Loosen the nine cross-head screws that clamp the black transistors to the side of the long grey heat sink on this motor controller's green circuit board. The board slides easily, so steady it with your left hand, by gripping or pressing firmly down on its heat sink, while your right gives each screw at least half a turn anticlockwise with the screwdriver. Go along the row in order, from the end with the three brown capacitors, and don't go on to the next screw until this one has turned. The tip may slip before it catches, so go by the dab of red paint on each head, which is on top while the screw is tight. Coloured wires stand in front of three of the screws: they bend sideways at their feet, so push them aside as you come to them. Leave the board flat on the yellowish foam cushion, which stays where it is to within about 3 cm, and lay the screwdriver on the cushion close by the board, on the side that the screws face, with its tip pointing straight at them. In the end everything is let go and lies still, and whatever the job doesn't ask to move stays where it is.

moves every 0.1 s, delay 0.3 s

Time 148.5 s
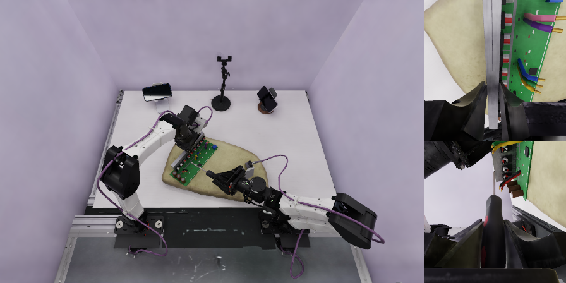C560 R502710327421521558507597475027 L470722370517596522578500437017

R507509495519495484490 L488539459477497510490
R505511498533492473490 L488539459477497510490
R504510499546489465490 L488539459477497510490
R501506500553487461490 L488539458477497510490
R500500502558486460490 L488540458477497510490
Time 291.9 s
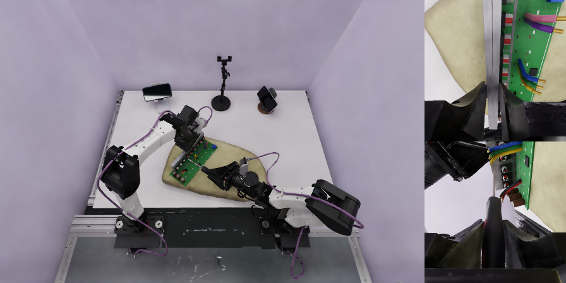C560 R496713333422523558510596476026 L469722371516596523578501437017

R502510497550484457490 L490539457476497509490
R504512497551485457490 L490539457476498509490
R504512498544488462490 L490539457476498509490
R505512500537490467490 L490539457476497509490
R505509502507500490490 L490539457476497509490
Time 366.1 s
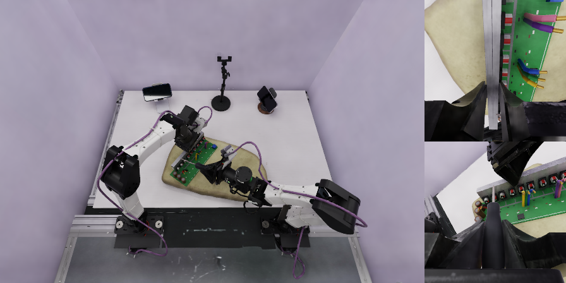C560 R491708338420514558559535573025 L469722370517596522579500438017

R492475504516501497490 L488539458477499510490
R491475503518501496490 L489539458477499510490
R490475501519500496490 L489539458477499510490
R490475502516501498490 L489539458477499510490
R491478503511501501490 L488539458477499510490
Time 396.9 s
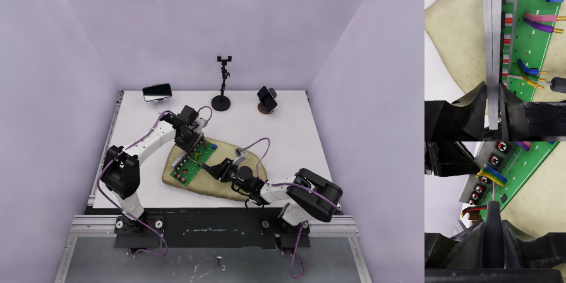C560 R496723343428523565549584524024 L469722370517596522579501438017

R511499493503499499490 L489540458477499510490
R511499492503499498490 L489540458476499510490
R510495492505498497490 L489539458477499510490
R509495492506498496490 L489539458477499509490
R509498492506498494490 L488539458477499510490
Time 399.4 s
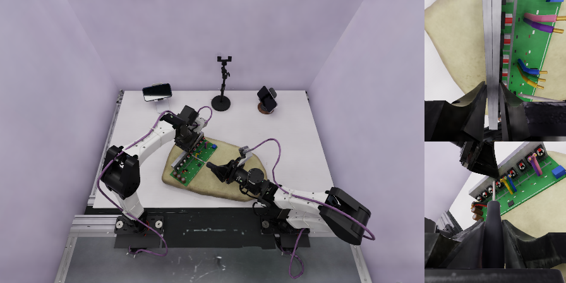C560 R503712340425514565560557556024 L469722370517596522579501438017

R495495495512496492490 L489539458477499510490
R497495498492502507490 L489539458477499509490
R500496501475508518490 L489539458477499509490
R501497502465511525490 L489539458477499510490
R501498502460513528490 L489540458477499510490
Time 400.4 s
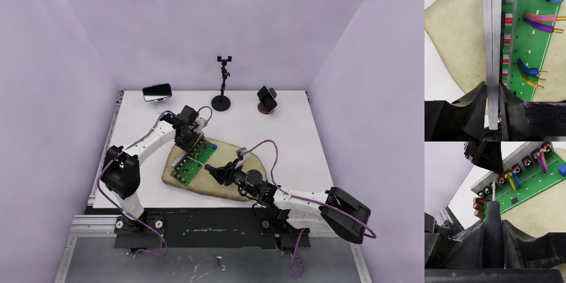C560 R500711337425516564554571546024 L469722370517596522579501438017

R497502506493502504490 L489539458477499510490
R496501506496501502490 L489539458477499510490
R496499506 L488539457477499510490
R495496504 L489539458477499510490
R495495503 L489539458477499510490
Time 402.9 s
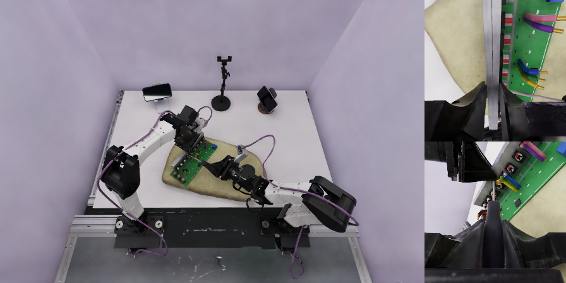C560 R496714343428520566547584526024 L469722371516596522579501438017

R502500499 L490539458476499509490
R502500498 L490540458476499509490
R503499497 L490539457476499509490
R504499497 L489539457476499509490
R504499497 L489539457476499509490
R504500497 L489539457476499509490
R504502497 L489539457476499509490
R504503497 L489539457476499509490
R504504497 L489539457476499509490
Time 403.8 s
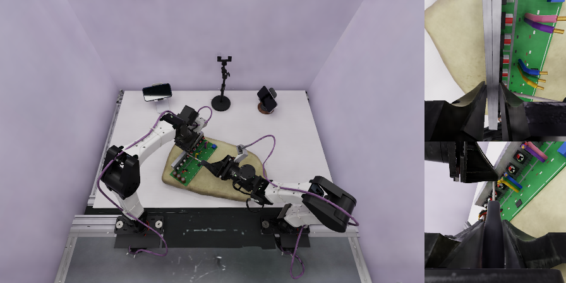C560 R496714343428519566546585526024 L469722371516596522579501439017

R503505498 L489539457476499509490
R503506498 L489539457476499509490
R502505499 L489539457476499509490
R501504500 L489539457476499509490
R503500499 L489539457476499509490
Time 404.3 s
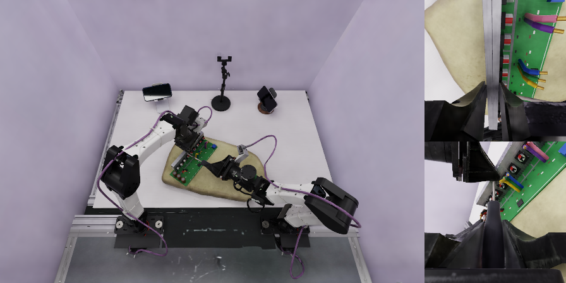C560 R497713342427519566546585527024 L469722371516596522579501439017

R505498498499499500490 L489539457476499509490
R505497498 L489539457476499509490
R505497497500499499490 L489539457476499509490
R504499495501498498490 L489539457476499509490
R505501493502498497490 L489539457476499509490
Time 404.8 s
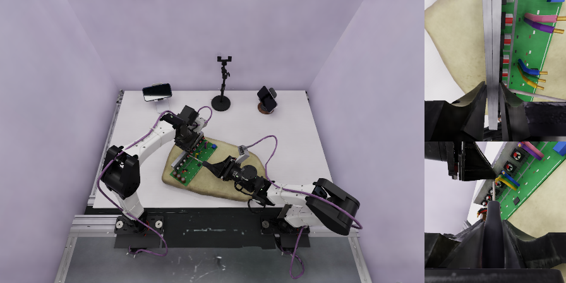C560 R498713342428520566547585526024 L469722371516596522579501439017

R506501493502498497490 L489539457476499509490
R506500493505497495490 L489539457476499509490
R506499493508497494490 L489539457476499509490
R506499493510496492490 L489539457476499509490
R505500494509496492490 L489539457476499509490
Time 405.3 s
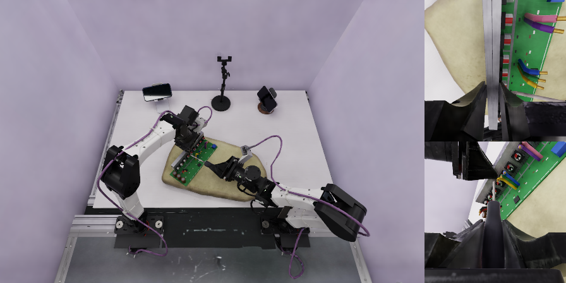C560 R501712340428520566547584527024 L469722371516596522579501439017

R502505495509496492490 L489539457476499509490
R499509495509496492490 L489539457476499509490
R498513496509496491490 L489539457476499509490
R497511497510496492490 L489539457476499509490
R495508498511496494490 L489539457476499509490
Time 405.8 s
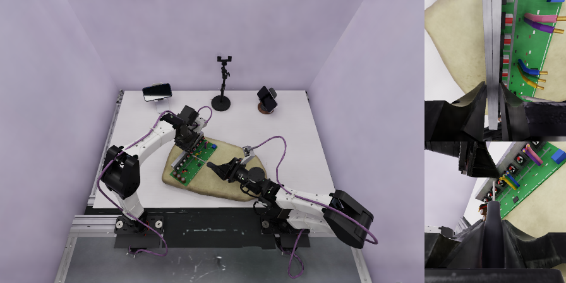C560 R503712339427518566552578535024 L469722371516596522579501439017

R495505497511496495490 L489539457476499509490
R494501497520493489490 L489539457476499509490
R494496497529490483490 L489539457476499509490
R493493497538488477490 L489539457476499509490
R493495497542486473490 L489539457476499509490
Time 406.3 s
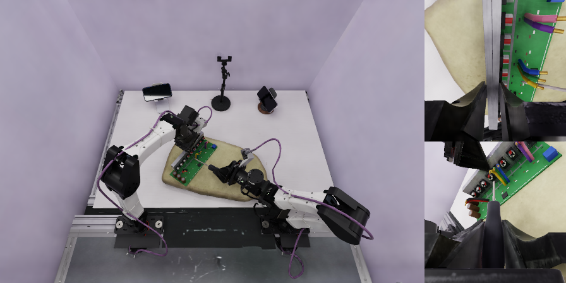C560 R504717339427520565558569543024 L469722371516596522579501439017

R492495495539487475490 L489539457476499509490
R491494495535489478490 L489539457476499509490
R491494496513495494490 L489539457476499509490
R493494499493502508490 L489539457477499509490
R495494502476508520490 L489539457476499509490
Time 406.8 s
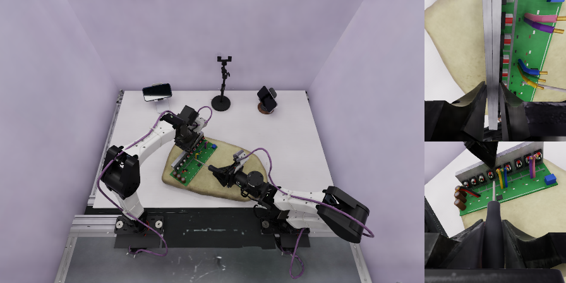C560 R504717338423516562563529572024 L469722371516596522579501439017

R496495502466511527490 L489539457476499509490
R497496503461513530490 L490539458476499509490
R498498504458514531490 L489539457476499509490
R498501507463513527490 L489539457476499509490
R497504509468511522490 L489539457476499509490
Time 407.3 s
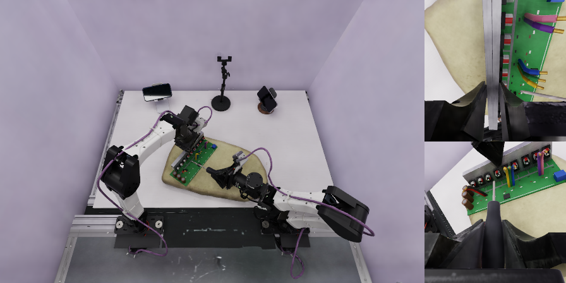C560 R502716336423516562560553561024 L469722371516596522579501439017

R498505508477508515490 L489539457476499509490
R496502508486505510490 L489539457476499509490
R495498507494503506490 L489539457476499509490
R493498507497502503490 L489539457476499509490
R492495507 L489539457476499509490
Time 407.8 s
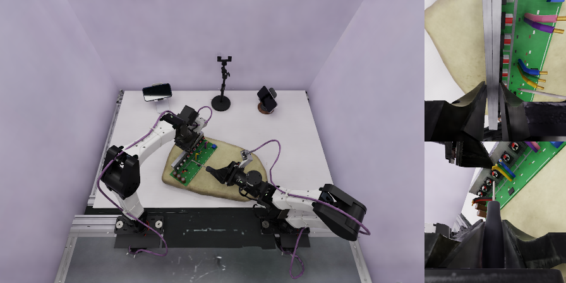C560 R502716337427520565548583529024 L469722371516596522579501439017

R492492507501501503490 L489539457477499509490
R491490508502500504490 L489539457476499509490
R490488508503500504490 L489539457477499509490
R489486508503500504490 L490539458476499509490
R489485508503500504490 L490539457477499509490
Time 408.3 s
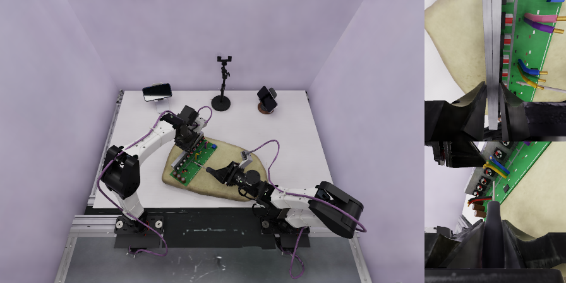C560 R502720337428524565550583524024 L469722371516596522579501439017

R488484508503500505490 L490540458476499509490
R488487507503500504490 L489539457476499509490
R489488507503500504490 L490539458476499509490
R489487507503500504490 L489539457477499509490
R488485507503500504490 L489539457476499509490
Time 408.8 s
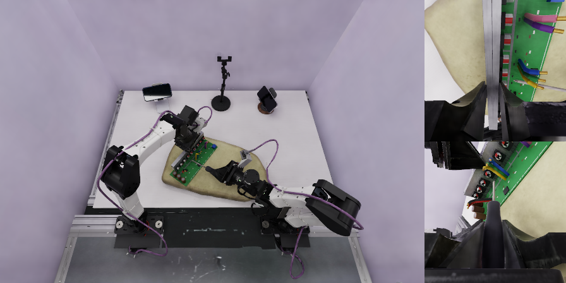C560 R501720339428524565550583524024 L469722371516596522579501439017

R488485507503500504490 L489539457476499509490
R488486507503500504490 L490540458476499509490
R488488507503500504490 L489539457476499509490
R488489507503500504490 L489539457477499509490
R487487508503500504490 L489539457477499509490
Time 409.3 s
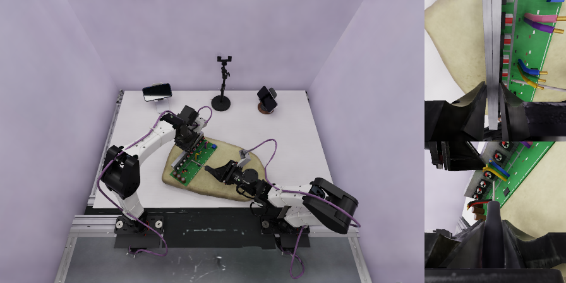C560 R500720339428524565549584524024 L469722371516596522579501439017

R487486508503500504490 L490539458476499509490
R486486509504500504490 L490540458476499509490
R486487509503500504490 L490540458476499509490
R485489509503500504490 L489539457476499509490
R484489510503500504490 L489538457477499509490
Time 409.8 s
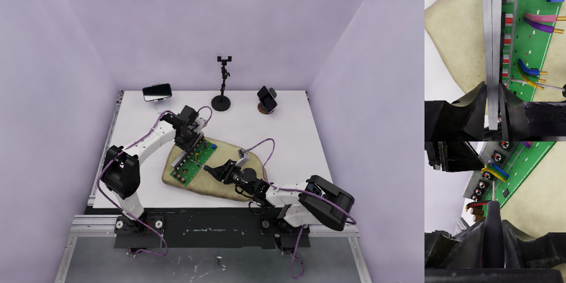C560 R498720340428524565549584524024 L469722371516596522579501439017

R486487509503500504490 L489539457477499509490
R488487507503500504490 L489539457477499509490
R490486505504500504490 L490540458476499509490
R491486505503500504490 L490540458476499509490
R491486505503500504490 L490540458476499509490
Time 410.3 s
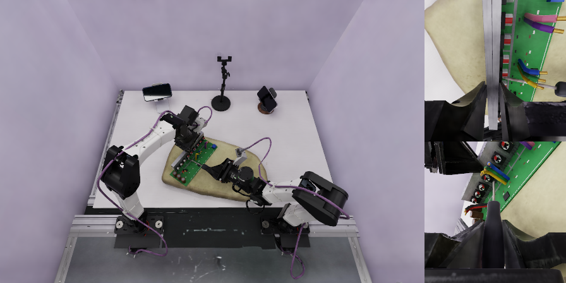C560 R496721342428524565550583524024 L469722371516596522579501439017

R491486506503500504490 L489539457477499509490
R491487505503500504490 L489539457477499509490
R492486505503500504490 L490539458477499509490
R500500500500500500490 L490540458476499509490
R500500500 L490540458476499509490
R500499499 L490539458477499509490
R501499498 L489539457477499509490
L489539457477499509490
R503501498501500501490 L490539458476499509490
R505502496502500503490 L490540458476499509490
R507503495503500504490 L490540458476499509490
R509502493504500503490 L489539457476499509490
R511500492504500502490 L489539457477499509490
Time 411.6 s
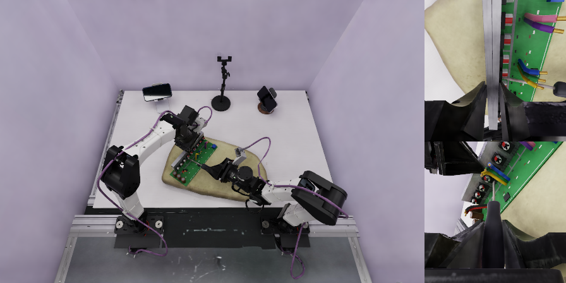C560 R496721342428525565550583524024 L469722371516596522579501439017

R511499491504500500490 L489539457477499509490
R511501492503500498490 L489539457477499509490
R512502491506499495490 L490540458476499509490
R513503490508497492490 L490540458476499509490
R514504490510497491490 L490540458476499509490
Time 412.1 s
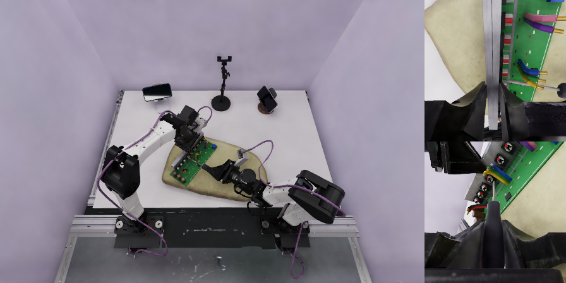C560 R498720341427519566546585527024 L469722371516596522579501439017

R512502491510497490490 L490539457477499509490
R510505492509497489490 L489539457477499509490
R508507492507497488490 L490538458477499509490
R507508493506496488490 L490539458476499509490
R506508493506496487490 L490540458476499509490
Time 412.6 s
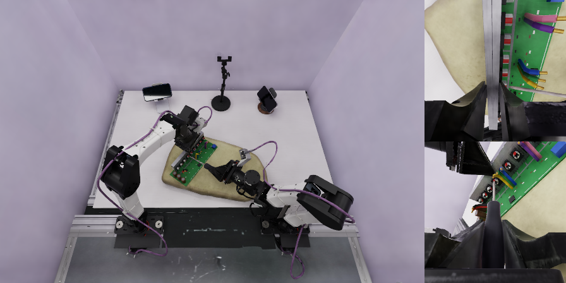C560 R500716340426513566548579537024 L469722371516596522579501439017

R504507493506496488490 L489540457476499509490
R503507494516494482490 L489539457476499509490
R501506494526491476490 L489539457477499509490
R499507494534488470490 L490539458477499509490
R499505494539486468490 L489539457477499509490
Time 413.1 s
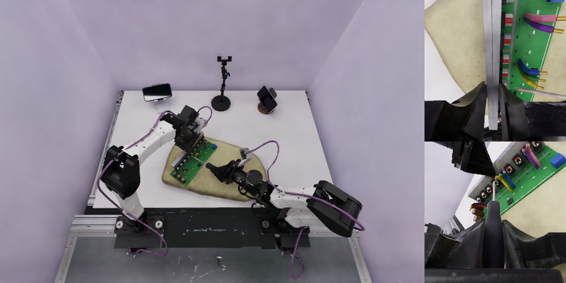C560 R502715340427514566554571545024 L469722371516596522579501439017

R497503492536487471490 L490540458476499509490
R496502490532488474490 L490539458476499509490
R496501491511495490490 L490540458476499509490
R499501495491501505490 L489539457477499509490
R501503498474507516490 L489539457476499509490
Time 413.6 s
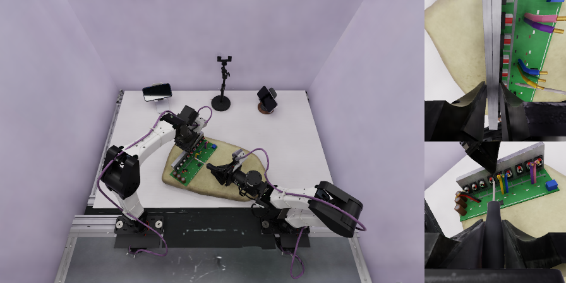C560 R502716340423513562563529572024 L469722371516596522579501439017

R503504499464510523490 L490539458477499509490
R503506499458512526490 L490539458476499509490
R505507501456513528490 L489539457477499509490
R504508504460512524490 L489539458477499509490
R504509506465511521490 L489539457476499509490
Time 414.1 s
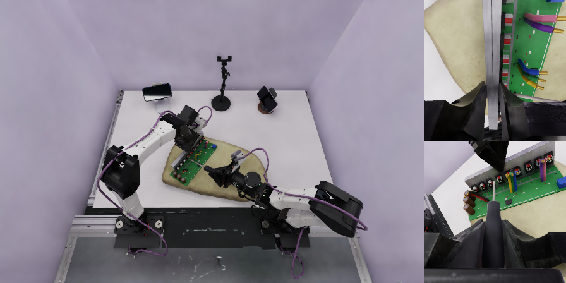C560 R500715338423513562559553562024 L469722371516596522579501439017

R503511506475508512490 L490540458476499509490
R501512506484505506490 L490539458476499509490
R500511505491503502490 L489539458477499509490
R500510505494502500490 L489539457477499509490
R499508504497501499490 L489539457476499509490
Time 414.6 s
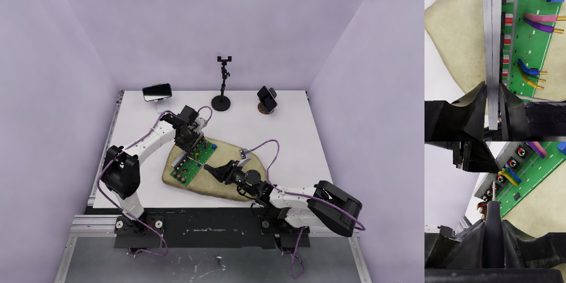C560 R499715338426517565546583531024 L469722371516596522579501439017

R498504504 L490540458476499509490
R497503504 L490539458476499509490
R498503503 L489539457477499509490
R498503503 L489539457477499509490
R500500500 L489539457476499509490
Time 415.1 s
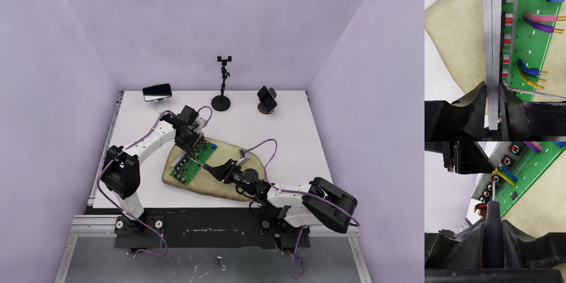C560 R498717340427519565546584527024 L469722371516596522579501439017

L490540458476499509490
R501500500 L490539458476499509490
R502500499 L489539457477499509490
R503500499 L489539457477499509490
R502500498 L489539457476499509490
R505499497 L490540458476499509490
R507498495 L490540458476499509490
R507499496 L489539457477499509490
R508503495500500496490 L489539457477499509490
R508509495501500494490 L490538458477499509490
R510512494505499490490 L490540458476499509490
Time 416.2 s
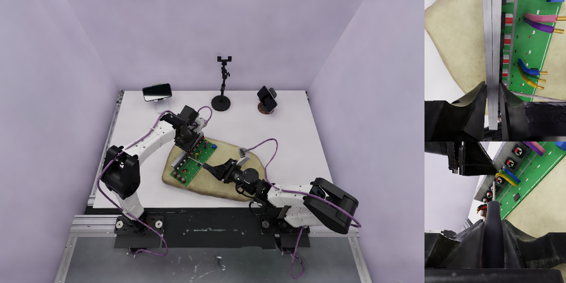C560 R498714340426516566544585529024 L469722371516596522579501439017

R512513494510497487490 L490540458476499509490
R513516496513496484490 L490539458476499509490
R512521498515495482490 L489539457477499509490
R510524497513495482490 L489539457477499509490
R509522496520493478490 L489539457477499509490
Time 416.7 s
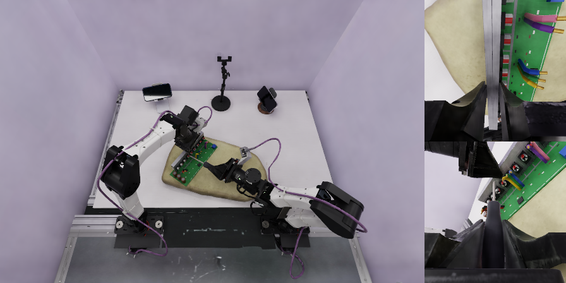C560 R499712339426513566547581536024 L469722371516596522579501439017

R507520495528491474490 L490540458476499509490
R506518494534489469490 L490540458476499509490
R505517493538487467490 L490540458476499509490
R502515491535488469490 L489539457477499509490
R499513488531488473490 L489539457477499509490
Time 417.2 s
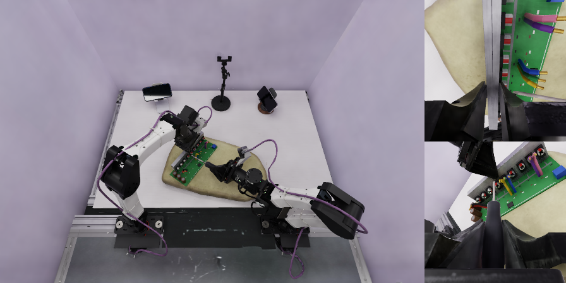C560 R501714341425512565559557557024 L469722371516596522579501439017

R500512489509495489490 L490538458477499509490
R502511493489501503490 L490540458476499509490
R504512496473507515490 L490540458476499509490
R504512496463509522490 L489539458476499509490
R505514496458511525490 L489539457477499509490
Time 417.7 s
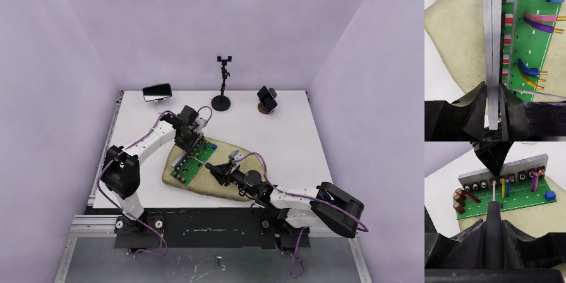C560 R501714340422512561562527574024 L469722371516596522579501439017

R507515498455513526490 L489539457477499509490
R507518501459512522490 L489539457477499509490
R507521504463510518490 L490540458476499509490
R506522505474508511490 L490540458476499509490
R505521504483505505490 L490540458476499509490
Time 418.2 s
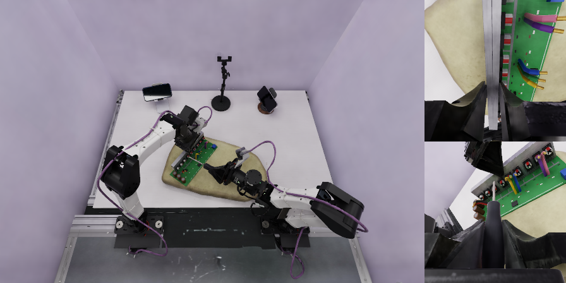C560 R499713339424513564552571548024 L469722371516596522579501439017

R502516501490502501490 L489539457477499509490
R502511501495501500490 L489539457477499509490
R501509502497501499490 L490538458477499509490
R499508502 L490540458476499509490
R499507502 L490540458476499509490
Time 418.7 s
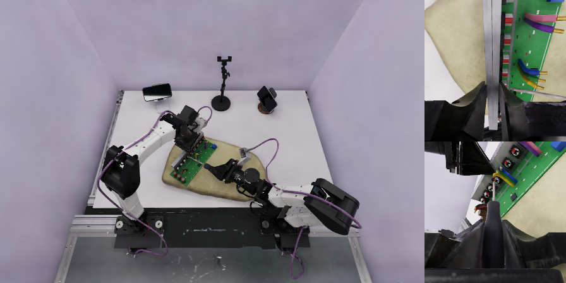C560 R499716340427519566546584528024 L469722371516596522579501439017

R498504503 L489539458476499509490
R497503503 L489539457477499509490
R497503504 L489539457477499509490
R497504503 L489539457477499509490
R498504503 L490540458476499509490
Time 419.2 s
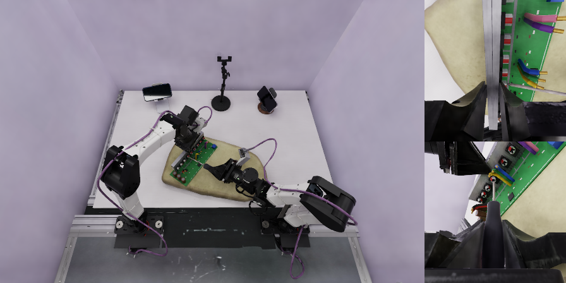C560 R499718341427520565547584527024 L469722371516596522579501439017

R498504503 L490540458476499509490
R497504503 L490540458476499509490
R500500500500500500490 L489539458477499509490
L489539457477499509490
R501500499 L489539457477499509490
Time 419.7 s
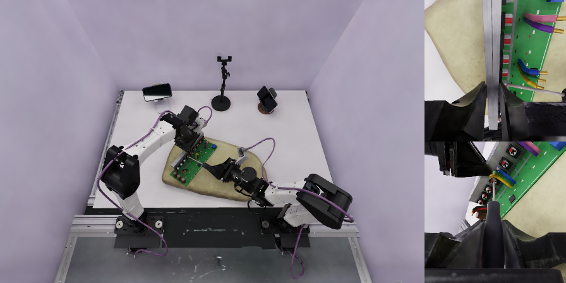C560 R498718342427520565547584527024 L469722371516596522579501439017

L490539458476499509490
R500500499503499497490 L490540458476499509490
R499501499506498495490 L490539458476499509490
R498500500516495488490 L489539457476499509490
R498500501526493481490 L489539457477499509490
R497500502533491476490 L489539457476499509490
R497500502537490473490 L489539457476499509490
R497500503539489472490 L490539458476499509490
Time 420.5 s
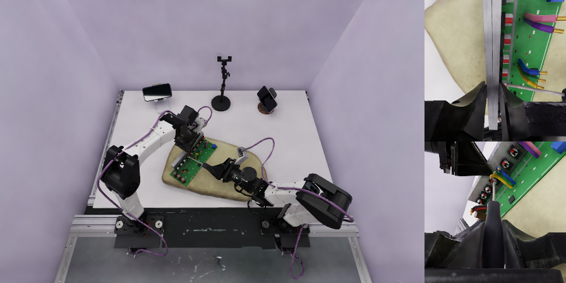C560 R498718342426518565551579535024 L469722371516596522579501439017

R497501502540489471490 L489539457477499509490
R498501502541488471490 L489539457477499509490
R498501501541488470490 L489539457476499509490
R498501502541488470490 L490540458476499509490
R498501502541489470490 L490540458476499509490
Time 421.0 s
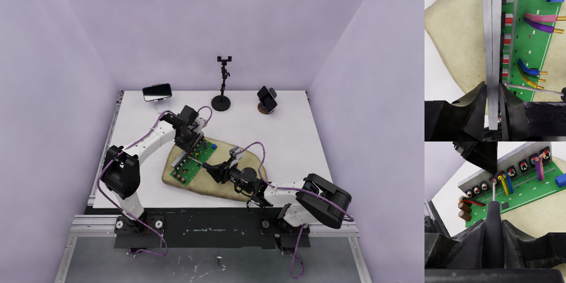C560 R498718342422514561561540568024 L469722371516596522579501439017

R498501502541489470490 L489539457476499509490
R498502502541489470490 L489539457477499509490
R498502502541488470490 L489539457477499509490
R498502503541488470490 L490539458477499509490
R498502503541488470490 L490540458476499509490
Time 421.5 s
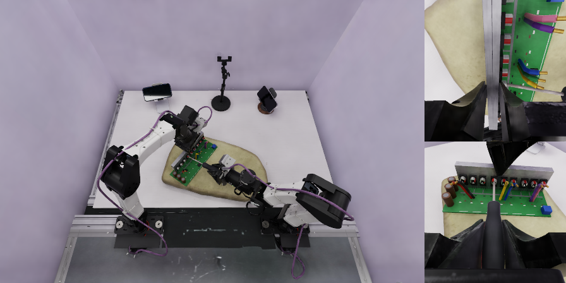C560 R498718343418513556554486583024 L469722371516596522579501439017

R499502502542489470490 L490540458476499509490
R500502502542489469490 L490539458477499509490
R501502502542489469490 L490539457477499509490
R501502502542489470490 L490539457477499509490
R501502502541489470490 L490539458476499509490
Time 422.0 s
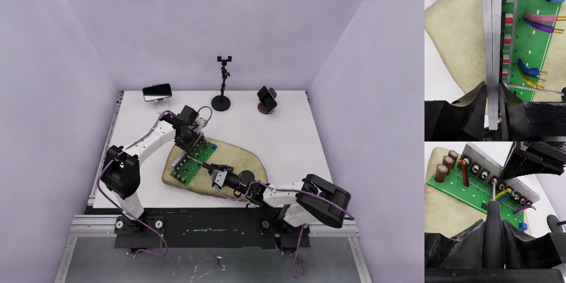C560 R498717343415516549530437572024 L469722371516596522579501439017

R501502501541488470490 L490540458476499509490
R501502501542488470490 L490539458476499509490
R501502501542488470490 L489539457476499509490
R502502500542488470490 L489539457477499509490
R503501500541488470490 L489539457476499509490
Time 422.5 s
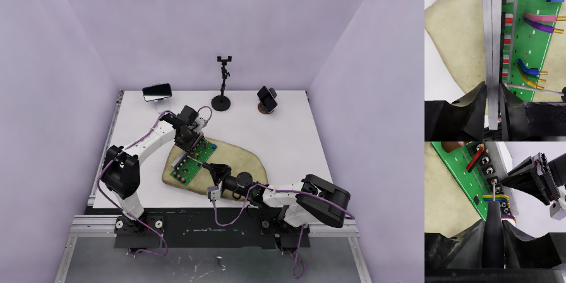C560 R498716343414522545496407537024 L469722371516596522579501439017

R504502499541488470490 L490539457477499509490
R503501499531491478490 L490539458476499509490
R502501500521494485490 L490539457477499509490
R501501500512497491490 L490539458476499509490
R500501501507498494490 L489539457476499509490
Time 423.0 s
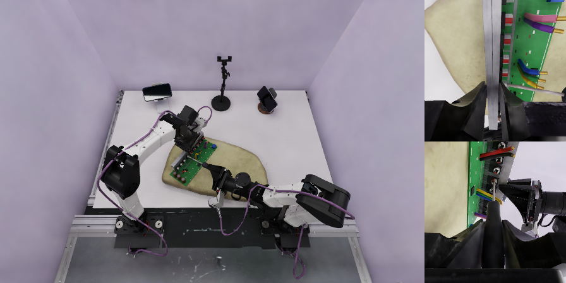C560 R497716343415529544464407493024 L469722371516596522579501439017

R500500500500500500490 L490539458476499509490
R500500500500500500490 L489539457476499509490
L489539457476499509490
L489539457476499509490
L489539457476500509490
